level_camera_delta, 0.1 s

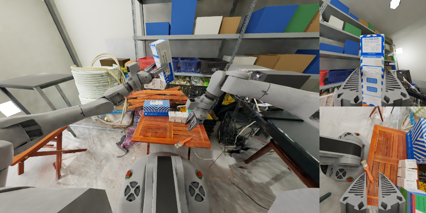R 188 450 442, -29 95 7, -7 -10 99, 45. L 5 101 627, 72 -35 60, 64 0 -77, 87. Base. Camera 600, 0 55 83, 100 0 0

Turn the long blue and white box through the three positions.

R500500500500500500499 L504524506492505510460 B500500500
